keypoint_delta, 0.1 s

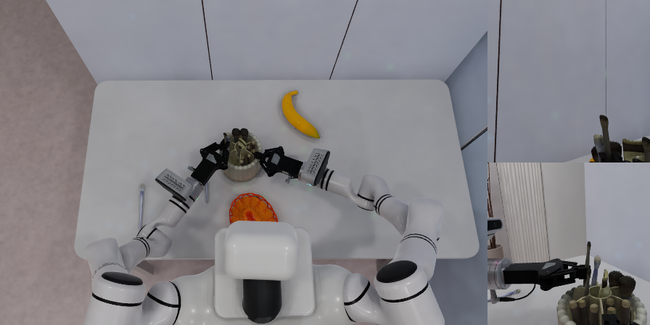R 38 1143 449, -87 25 43, 45 1 90, 0. L -52 1122 477, 57 -2 82, 82 -7 -57, 6. Camera 1269, 0 94 35, 100 0 0

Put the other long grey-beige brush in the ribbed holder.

R501502500501504500501504500 L502503499512498492492500507
